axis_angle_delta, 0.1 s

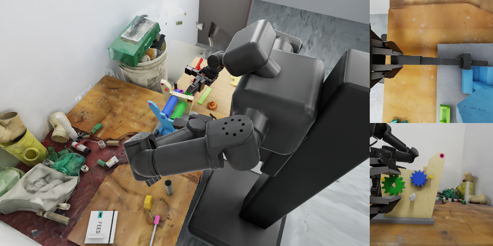R 349 -218 116, 18 98 3, 11 1 -99, 44. L 173 21 53, -4 1 -100, 8 -100 -1, 18. Camera -1 540 1028, 25 -52 -82, -90 -44 0

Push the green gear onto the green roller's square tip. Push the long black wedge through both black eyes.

right position: 0.0 0.0 0.0; rotation: 0.86 0.46 0.24 0.1; gripper: 0.0
left position: 0.9 0.0 0.1; rotation: 0.12 0.23 -0.97 0.3; gripper: 0.0
